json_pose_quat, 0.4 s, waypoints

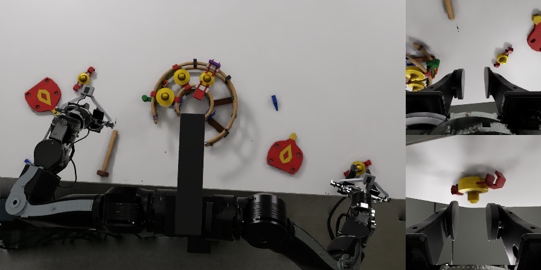R 167 -481 44, 84 -21 -50, 24 97 1, 37. L 274 313 148, 45 -9 -89, 21 98 1, 30. Camera 10 -17 1560, 15 1 -99, 7 -100 0
{"right": {"position": [0.167, -0.481, 0.044], "rotation": [0.497, 0.108, 0.859, -0.058], "gripper": 0.037}, "left": {"position": [0.274, 0.313, 0.148], "rotation": [0.233, 0.106, 0.966, -0.019], "gripper": 0.030}}

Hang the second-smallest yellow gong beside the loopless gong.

{"right": {"position": [0.172, -0.482, 0.030], "rotation": [0.498, 0.106, 0.859, -0.057], "gripper": 0.038}, "left": {"rotation": [0.234, 0.106, 0.966, -0.019], "gripper": 0.032}}
